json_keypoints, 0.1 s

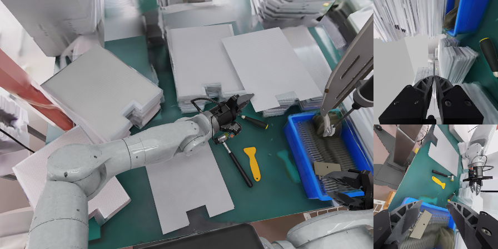R 110 -413 162, 51 46 -73, 73 23 65, 57. L 432 -289 159, 38 -93 -3, -1 3 -100, 2. Camera 97 0 790, 40 -9 -91, -21 -98 0
{"right": {"points": [49.3, -468.1, 250.1, 82.2, -422.3, 137.4, 138.1, -404.4, 187.3]}, "left": {"points": [386.5, -178.0, 162.2, 431.7, -288.8, 147.7, 431.9, -289.4, 169.6]}}

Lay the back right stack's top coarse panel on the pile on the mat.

{"right": {"points": [49.3, -467.9, 250.0, 81.8, -422.2, 136.9, 138.5, -404.1, 187.5]}, "left": {"points": [377.7, -166.1, 162.9, 422.4, -277.1, 149.5, 422.6, -277.6, 169.5]}}
